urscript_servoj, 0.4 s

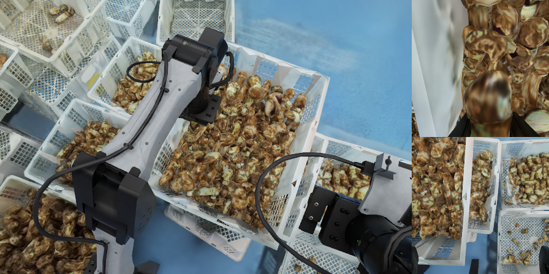R joints -12 77 98 -84 -5 -10, 272 -191 687, 47 0 -88, -1 -100 0, 98. L joints -6 123 118 -84 0 -4, 417 112 519, 3 0 -100, -3 -100 0, 30. Camera 160 3 1119, 34 11 -93, 33 -94 1
servoj([-0.2125, 1.3371, 1.7035, -1.4650, -0.0958, -0.1786]) # right
rq_move(0) # right
servoj([-0.0979, 2.1410, 2.0570, -1.4594, -0.0048, -0.0633]) # left
rq_move(177) # left

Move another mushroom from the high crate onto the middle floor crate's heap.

servoj([0.0709, 2.0379, 1.9967, -1.4626, -0.0065, 0.1129]) # left
rq_move(182) # left
